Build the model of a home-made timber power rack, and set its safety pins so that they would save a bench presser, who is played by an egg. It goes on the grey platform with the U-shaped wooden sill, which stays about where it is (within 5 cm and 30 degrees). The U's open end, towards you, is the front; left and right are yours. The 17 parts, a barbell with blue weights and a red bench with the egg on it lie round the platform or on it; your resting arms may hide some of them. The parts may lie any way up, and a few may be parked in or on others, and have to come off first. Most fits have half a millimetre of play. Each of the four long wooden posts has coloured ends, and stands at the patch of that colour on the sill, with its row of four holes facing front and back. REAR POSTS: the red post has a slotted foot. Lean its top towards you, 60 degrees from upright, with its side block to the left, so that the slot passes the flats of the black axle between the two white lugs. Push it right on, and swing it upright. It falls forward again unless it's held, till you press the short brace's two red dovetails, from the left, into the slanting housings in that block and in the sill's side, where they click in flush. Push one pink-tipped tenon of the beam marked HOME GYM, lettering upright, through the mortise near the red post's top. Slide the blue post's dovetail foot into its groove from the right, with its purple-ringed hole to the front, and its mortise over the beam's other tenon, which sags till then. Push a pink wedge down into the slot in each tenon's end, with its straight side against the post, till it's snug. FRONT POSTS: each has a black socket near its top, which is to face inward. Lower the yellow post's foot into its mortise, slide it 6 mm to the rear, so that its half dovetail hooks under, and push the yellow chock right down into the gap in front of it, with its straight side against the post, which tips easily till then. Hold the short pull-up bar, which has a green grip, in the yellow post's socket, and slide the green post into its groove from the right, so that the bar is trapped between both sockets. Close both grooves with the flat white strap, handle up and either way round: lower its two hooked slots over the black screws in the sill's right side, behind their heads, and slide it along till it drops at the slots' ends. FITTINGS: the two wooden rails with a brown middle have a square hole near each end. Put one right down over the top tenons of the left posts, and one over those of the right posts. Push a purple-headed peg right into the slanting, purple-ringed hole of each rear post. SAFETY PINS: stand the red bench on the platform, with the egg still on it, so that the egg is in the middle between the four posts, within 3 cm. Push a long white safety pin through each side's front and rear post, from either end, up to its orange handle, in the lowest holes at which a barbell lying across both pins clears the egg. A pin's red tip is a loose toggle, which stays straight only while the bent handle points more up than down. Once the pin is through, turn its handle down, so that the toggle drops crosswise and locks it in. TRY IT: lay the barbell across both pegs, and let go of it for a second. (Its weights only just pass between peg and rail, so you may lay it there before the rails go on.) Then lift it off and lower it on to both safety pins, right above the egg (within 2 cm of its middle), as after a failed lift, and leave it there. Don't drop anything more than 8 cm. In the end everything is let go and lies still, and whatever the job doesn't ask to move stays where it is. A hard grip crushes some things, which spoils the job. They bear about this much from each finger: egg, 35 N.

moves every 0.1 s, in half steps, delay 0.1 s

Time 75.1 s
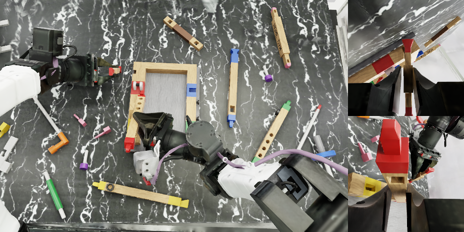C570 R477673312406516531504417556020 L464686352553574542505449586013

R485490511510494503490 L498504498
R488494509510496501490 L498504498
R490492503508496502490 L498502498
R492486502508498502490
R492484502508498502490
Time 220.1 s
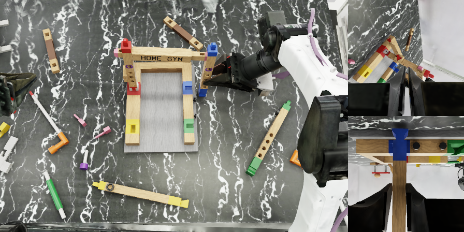C570 R525679341437578500498498400020 L430639324514558581517418555000

R498500506
R496500506
R498502506
R498504506
R500504504
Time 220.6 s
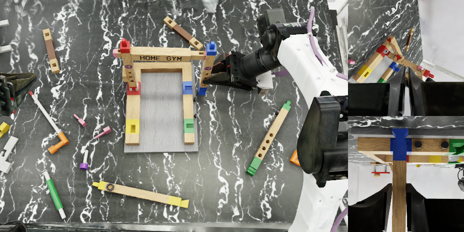C570 R524678341438578501498500400020 L430639324514558581517418555000

R500506500
R500506500
R498506500
R498506500
R498506500
R498506500
R498506500
R498506500
R498506500
R498506500
R498506498
R498506498
R498506496
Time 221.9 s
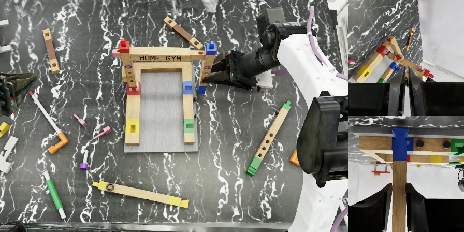C570 R524678342438578502498501400020 L430639324514558581517418555000

R500506496
R500506494
R500506496
R500506496
R500504498
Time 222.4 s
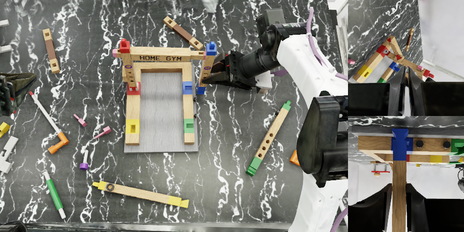C570 R523679342437578501499501400020 L430639324514558581517418555000

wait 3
R496496500
R492492498
R486488497
R480484497
R484484499
R490484501
R496484502
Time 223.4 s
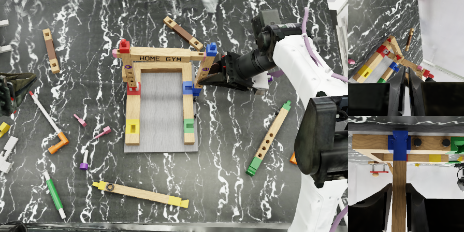C570 R521679341437578500499499400020 L430639324514558581517418555000

R496484502
R496484502
R496484502
R496484502
R496484502
R498482504
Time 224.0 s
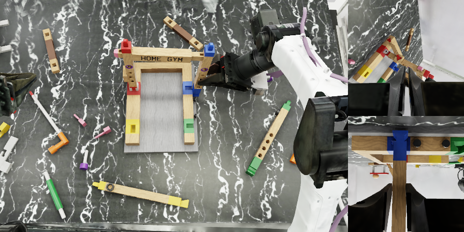C570 R521679341438579500499499400020 L430639324514558581517418555000

R498480504
R500482504
R500482504
R500482504
R500484504
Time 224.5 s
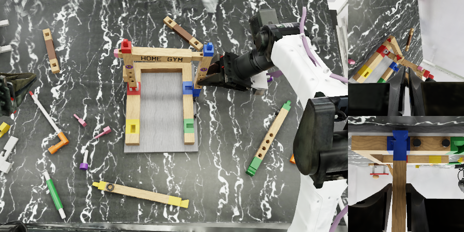C570 R521679341439579500499499400020 L430639324514558581517418555000

R500486504
R500488504
R500492504
R500494504
R500496502
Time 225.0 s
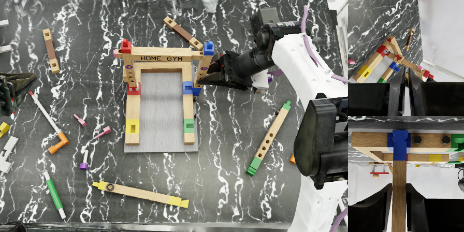C570 R521678341439579500499499400020 L430639324514558581517418555000

R500498502500500498490
R498500500500500494490
R498494502502502492490
R502496502499502488490
R504500500499502488490
R504500500499502488490
R504504500499502490490
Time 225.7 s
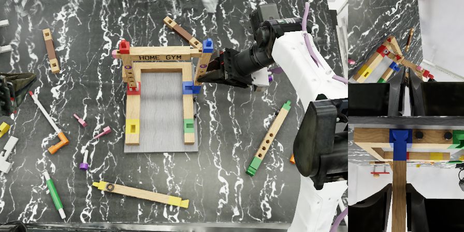C570 R520676341440580501498500400020 L430639324514558581517418555000

R504504500500502492490
R504506500500500492490
R504506500500500492490
R504506500500500492490
R504508500500502494490
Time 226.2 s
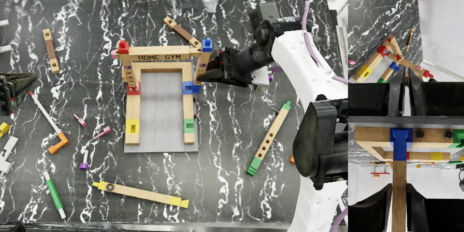C570 R520675342441581501499500400020 L430639324514558581517418555000

R506510498
R506510500
R506512498
R504512498
R504512498
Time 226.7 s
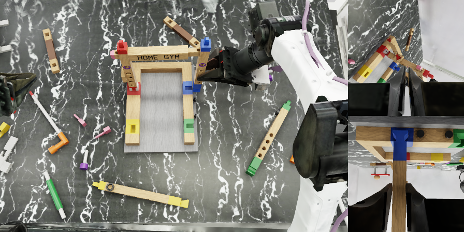C570 R520675342442582502498501400020 L430639324514558581517418555000

R504512498
R502510498
R502506498
R500504500
hold
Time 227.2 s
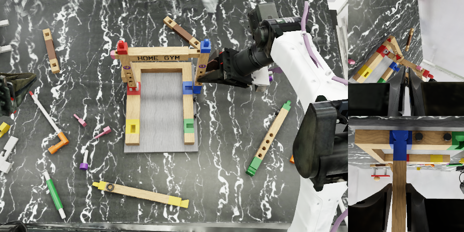C570 R521676341443582501498500400020 L430639324514558581517418555000

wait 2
R504504500
R506506500
R506506500
R504504500
R504504502
R504504502
R504502502
R504504502
R504504502
R502504502
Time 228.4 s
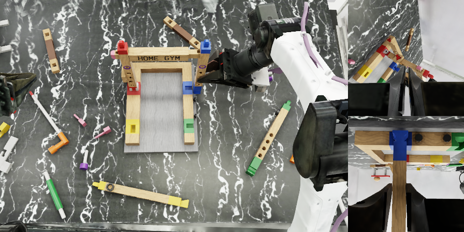C570 R521676341443582501498500400020 L430639324514558581517418555000

R502502500
hold
hold
R496500498
R492498498
R488500499
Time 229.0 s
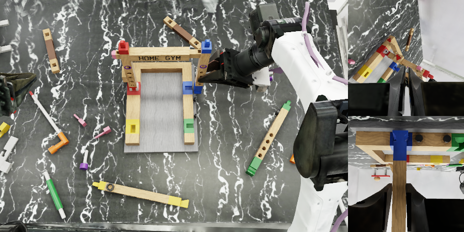C570 R521676341443582502498500400020 L430639324514558581517418555000

R484500499
R480500499
R480502499
R480502499
R482502499
R482500499498500500490
R480498497498500502490
R482498497
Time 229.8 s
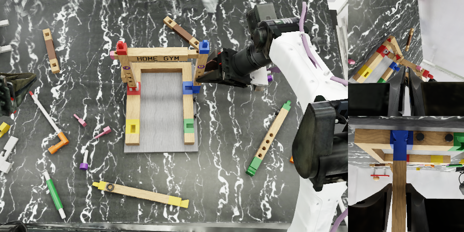C570 R520676341442582502499501400020 L430639324514558581517418555000

R482498499
R484498499
R484498499
R484498499
R484498499
R484498499
R486496499
R492496500
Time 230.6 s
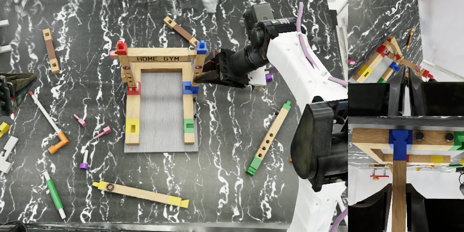C570 R518677341443582501499501400020 L430639324514558581517418555000

R496496500
R498496500
R498496500
R498496500
hold
R498496500
R498496500
R498496500
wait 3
R492498498
R486500499
R486500499
R482500499
R476498497498498504490
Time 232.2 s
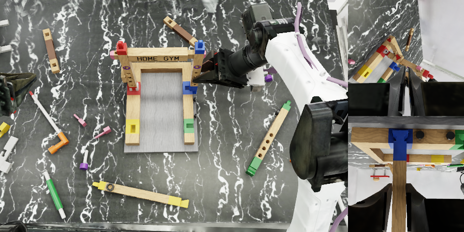C570 R518677341443582501498500400020 L430639324514558581517418555000

R470498498
R466498498
R472498497
R480498497
R486498499
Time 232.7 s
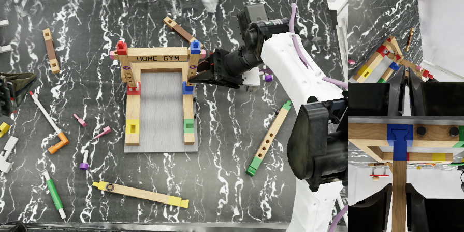C570 R515677341442581501498500400020 L430639324514558581517418555000

R488498499
R488498497
R488498497
R490498497
R490498499
R490498499
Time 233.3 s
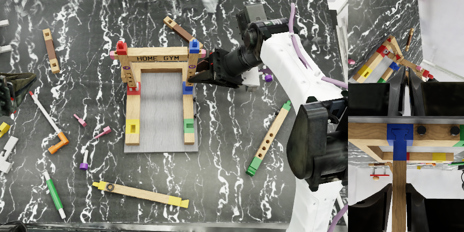C570 R514677341442581501498500400020 L430639324514558581517418555000

R492498498
R494498496
R494498496
R494498498
R494498498
R494498498
R494498498
R494498498
R496500498
R496498498
R496498498
R498498498502500500514 L508514500501512510534
R498500500502500500511 L516530499501526520534
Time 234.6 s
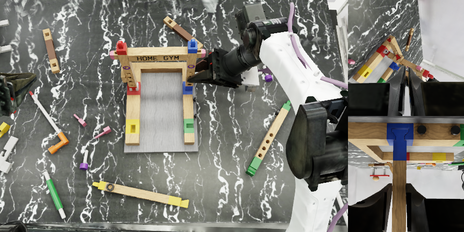C570 R514676341442581501498499400020 L430639324514558581517418555005

R500500500502500498510 L520546499502536532529
R529510513501506490500 L522558497502544538500
R551514515499510488500 L526560495502550540500
R555518515499510486500 L528556493506552540500
R569518517499512484500 L526554493508554540500
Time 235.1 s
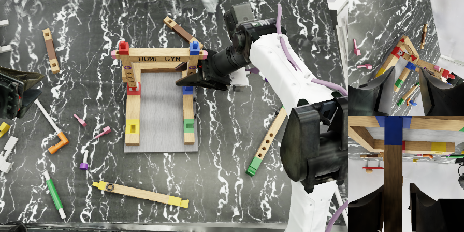C570 R506673339436577498503500400031 L431648324517562577542425551033

R583516516499512482500 L526554491508556538500
R591512515499510482500 L526552491510556538500
R593508511501508482500 L524550491510556538500
R588504508503506484500 L525550489512558537500
R586504504503504484500 L524548491512558537500
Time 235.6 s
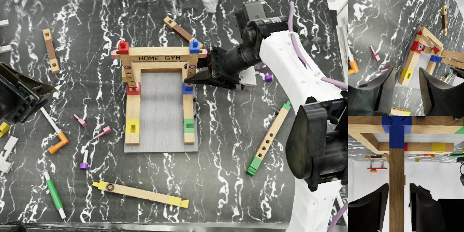C570 R513673341437577499499498400031 L433658322523565573569436535033

R594492499513500481500 L521550489514558535500
R602480497525496479500 L519550489514558535500
R604464491539492474500 L519548487514558533500
R601458483547490470500 L519546487514560533500
R595464479550488465500 L519544487516560533500
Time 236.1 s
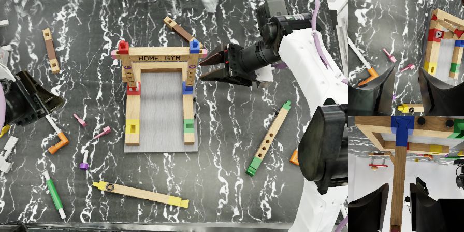C570 R523666340437578506503510401031 L434666321530567568587452510033

R593472483554488461500 L519546487516560531500
R593484487554490459500 L519544487518560531500
R598492489552492457500 L519544487518560529500
R600492491554494455500 L519542487518560529500
R600492491554494453500 L519540487519562527500
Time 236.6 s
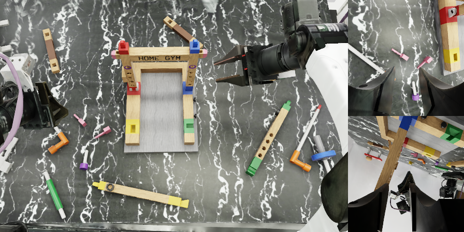C570 R531655333443578525515540410031 L435675318536569562593471478033

R600492491554496451500 L519540487519562527500
R600492491553498449500 L519540487519562525500
R602494491553500447500 L521540487519562525500
R602498491551502445500 L523540489521562523500
R604498493551502445500 L528550491521562523500
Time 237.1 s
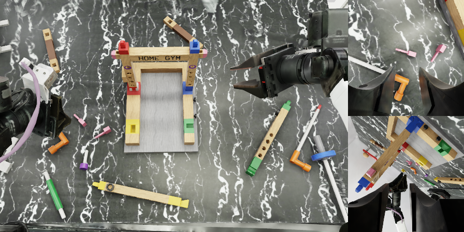C570 R539648327453576545529561427031 L435683317542571557585490449033

R606500495549504443500 L532558494523560521500
R608502493549506443500 L530544496517548513500
R608502493549508441500 L524522499514534505500
R608502491547510440500 L520500503512522499500
R608500493547512440500 L518494501508516498500
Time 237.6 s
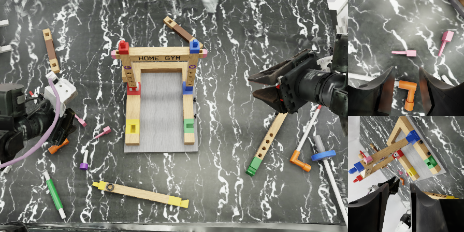C570 R547644321463570561544571445031 L437689317546571553575501434033

R608502497543514440500 L518498495504512496500
R604506499537516444500 L518500491502512496500
R598510505531518448500 L516500491502510496500
R585514512524518457500 L512502491500506496500
R581516512520520461500 L506502494
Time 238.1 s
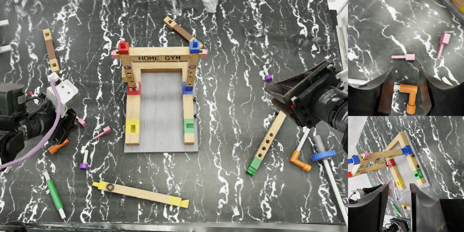C570 R555641316474561575559571462031 L439689317550570552571501430033

R579516514516520463500
R581516510516522465500
R581512510516524465500
R581512508516524465500
R579512508516524465500
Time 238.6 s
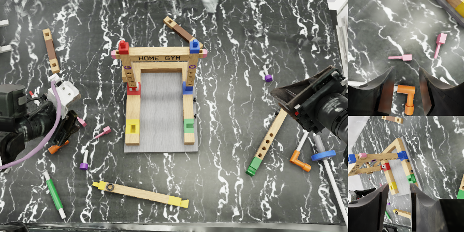C570 R557641314478558578564569467031 L439689316550570551571501429033

R575514512514524469500
R571516514511524473500
R567516519507524478500
R565516519505524480500
R565518519505524480500
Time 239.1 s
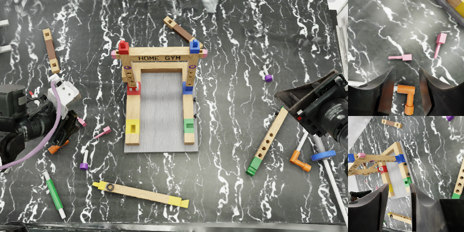C570 R559640313480556581567568470031 L439689316550570551571501429033

R563518519505524480500
R557516517505522482500
R543508514503518484500
R531500510503512488500
R520500505502510492500
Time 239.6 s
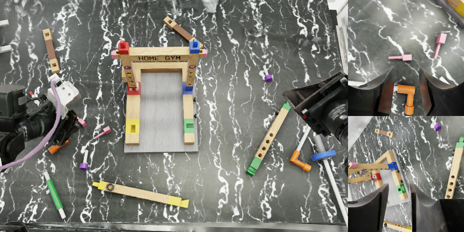C570 R565643316490555583569564466031 L439689316550569551571501429033

R512500501500506496500
R506502500
hold
hold
R496502498
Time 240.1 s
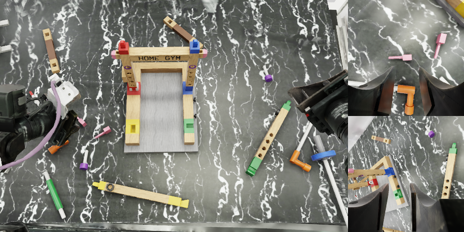C570 R567643316494554584570562465031 L439689316550569551571501429033

R496502498
R496502498
R496502498
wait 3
L502510504500500500507
L506520508500498500507
L509528512500498500505
L511532513
L509524514
L509518514
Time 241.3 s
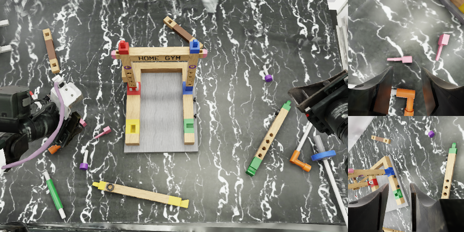C570 R567643316494555583570562464031 L440693317550570551571500430040

L509516514
L508516510
L510520507
L510520507
L510520507
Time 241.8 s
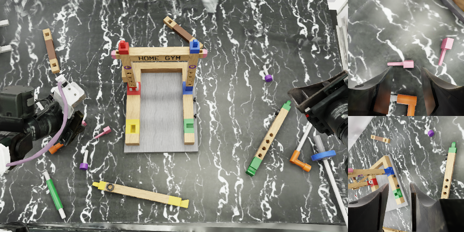C570 R567643316494555583570562464031 L441695319550569552572501430040

L506516506
L504510504
L504506504
L504506504
L504508502
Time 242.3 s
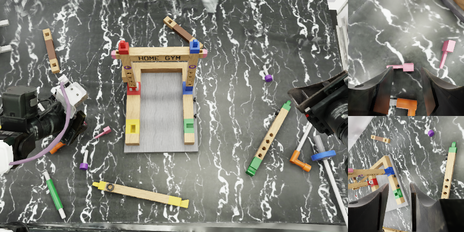C570 R567643316494555583570562464031 L442696319550569553572501430040

L504506502
L502504502
hold
hold
L500498502500500500466
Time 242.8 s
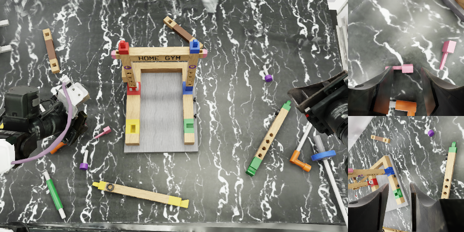C570 R567643316494555583570562464031 L442697319550570552572501430040

L500498502500500500466
L500498502500500500476
L500498502500500500492
L500498500500500500492
L500498502500500500492
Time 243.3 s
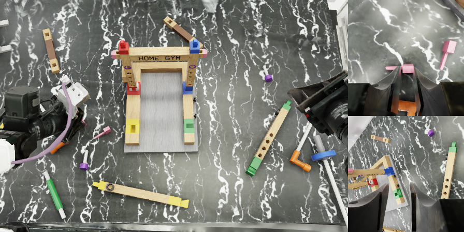C570 R567643316494555583570562464031 L442697319550570552572501430015

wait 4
L500478500
L500458500
L500432502500496494490
L500412504503490486490
L502404502501482474490
L506406498496478462490
